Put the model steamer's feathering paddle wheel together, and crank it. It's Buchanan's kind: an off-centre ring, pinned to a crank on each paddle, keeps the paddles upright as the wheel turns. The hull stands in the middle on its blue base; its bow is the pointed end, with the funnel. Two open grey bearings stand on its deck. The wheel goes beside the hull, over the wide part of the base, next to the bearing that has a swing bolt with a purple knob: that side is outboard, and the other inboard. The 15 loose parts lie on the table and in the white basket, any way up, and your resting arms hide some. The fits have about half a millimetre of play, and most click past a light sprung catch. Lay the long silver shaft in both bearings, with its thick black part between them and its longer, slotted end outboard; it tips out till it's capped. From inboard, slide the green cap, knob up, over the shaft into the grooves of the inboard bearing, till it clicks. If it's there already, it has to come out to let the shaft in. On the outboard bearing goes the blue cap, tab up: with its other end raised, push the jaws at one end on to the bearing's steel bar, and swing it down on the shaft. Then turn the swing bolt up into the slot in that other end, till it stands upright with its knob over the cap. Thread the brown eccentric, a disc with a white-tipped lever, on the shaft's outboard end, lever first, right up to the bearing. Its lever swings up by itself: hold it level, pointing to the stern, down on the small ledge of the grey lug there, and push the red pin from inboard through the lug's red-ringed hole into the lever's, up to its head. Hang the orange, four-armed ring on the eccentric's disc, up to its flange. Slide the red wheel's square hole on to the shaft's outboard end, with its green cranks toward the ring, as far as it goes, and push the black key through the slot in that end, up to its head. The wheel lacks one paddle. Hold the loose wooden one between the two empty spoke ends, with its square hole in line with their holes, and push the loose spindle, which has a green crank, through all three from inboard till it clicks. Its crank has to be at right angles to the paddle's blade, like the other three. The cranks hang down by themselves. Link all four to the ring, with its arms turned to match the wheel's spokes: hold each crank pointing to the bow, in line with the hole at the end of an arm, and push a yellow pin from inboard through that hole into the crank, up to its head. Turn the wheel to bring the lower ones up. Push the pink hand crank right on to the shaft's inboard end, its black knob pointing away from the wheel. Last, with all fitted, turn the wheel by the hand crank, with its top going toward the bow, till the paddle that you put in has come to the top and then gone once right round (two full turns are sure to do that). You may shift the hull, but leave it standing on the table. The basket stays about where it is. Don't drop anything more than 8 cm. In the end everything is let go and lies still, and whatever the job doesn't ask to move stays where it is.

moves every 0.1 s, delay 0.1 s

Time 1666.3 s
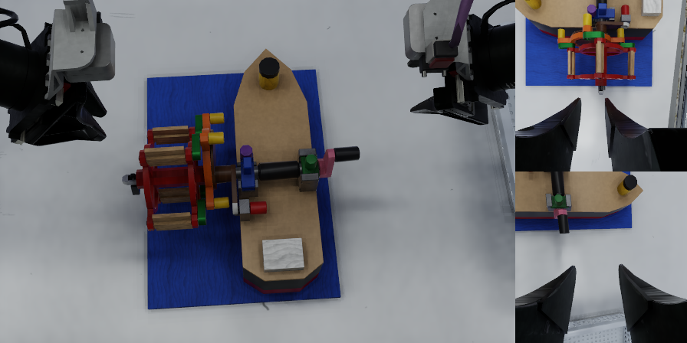C568 R540657338425565514496474597046 L463657328576565504507498400023

R494504476487497503500
R493505479488497504500
R492504481489498504500
R492503482490498504500
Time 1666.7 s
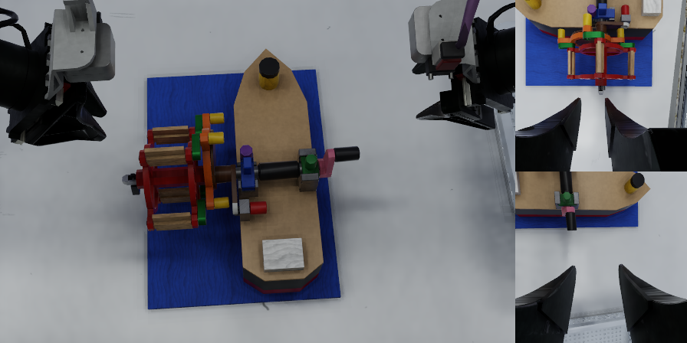C568 R541657336425566511495477597046 L463657328576565504507498400023

R493503482490498504500
R493503482490498504500
R492503482490498504500
R492503482490498504500
R493503482490498504500
R493503482490498504500
R493503482490498504500
R493503482490499504500
R493503482489499504500
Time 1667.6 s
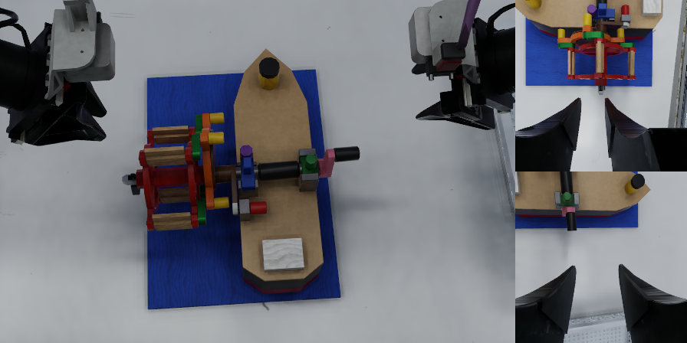C568 R540657336425565511494477597046 L463657328576565504507498400023

R493504483490499503500
R494504484491499502500
R495504485491499502500
R495504485491499502500
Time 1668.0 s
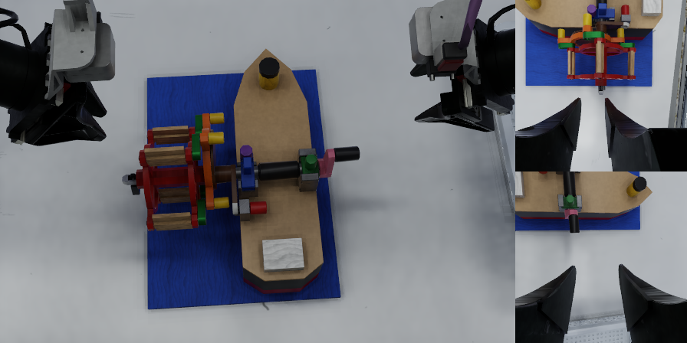C568 R540657335424564510494478597046 L463657328576565504507498400023

R495504485491499502500
R495504486491499502500
R494504486492499502500
R495504488493499502500
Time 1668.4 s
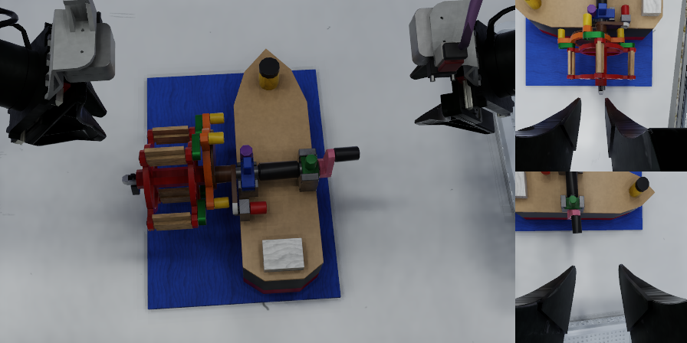C568 R540657335424564509494480598046 L463657328576565504507498400023

R495503490494499502500
R496503490494499502500
R495503490494499501500
R496504490494499501500
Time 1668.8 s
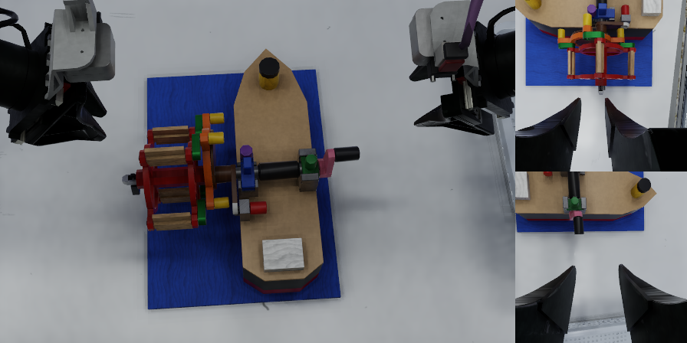C568 R540657334424564508494480598046 L463657328576565504507498400023

R496504491494499501500
R496504491494500501500
R496504491494499501500
R496503491495499501500
R496503492495499501500
R496503491495500501500
R496503491495499501500
R496503492495499501500
R496503492495499501500
R496503491495500501500
R496503492495500501500
R496503492495500501500
R496503492495499501500
R496503492495499501500
R496503492495499501500
R496503492495500501500
R496503492495500501500
R497503492495500501500
R497503493495500501500
R497503493495500501500
R497503493495500501500
R497503493495500501500
R497503493495500501500
R497503493496500501500
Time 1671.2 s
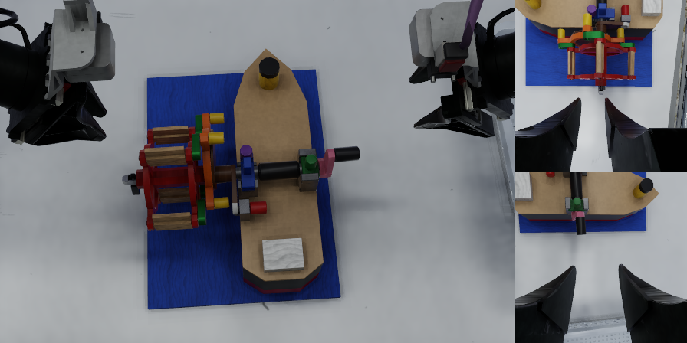C568 R540657334423564507494482598046 L463657328576565504507498400023

R498503495496500501500
R498503496
R499503496
R499503497
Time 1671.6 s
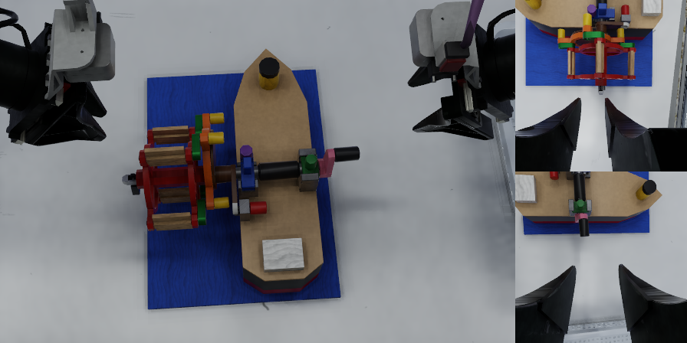C568 R539657333423563506494483598046 L463657328576565504507498400023

R499503497
R499503498
R499503498
R499503498
R499503498
R499503498
R499503498
R499502498
hold
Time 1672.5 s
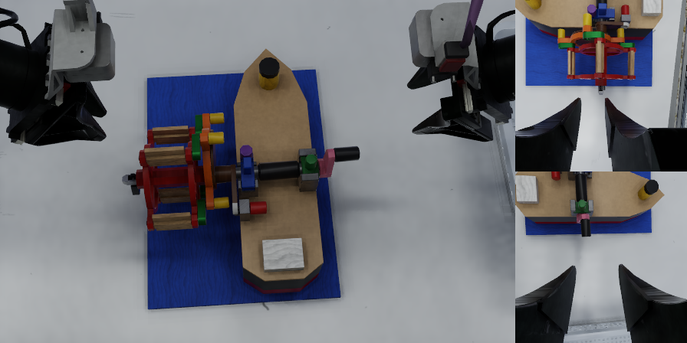C568 R539657332423563505494485599046 L463657328576565504507498400023

hold
hold
hold
hold
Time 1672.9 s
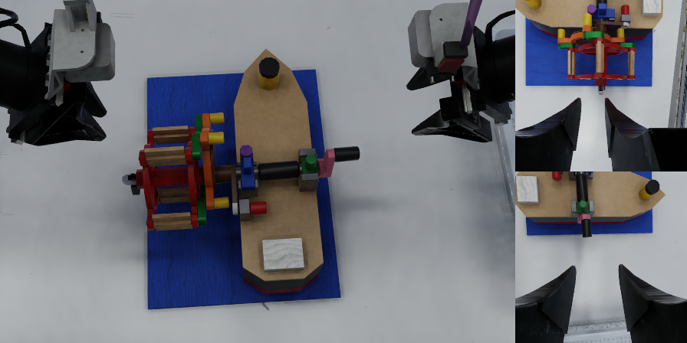C568 R539657332423563505494485599046 L463657328576565504507498400023

done
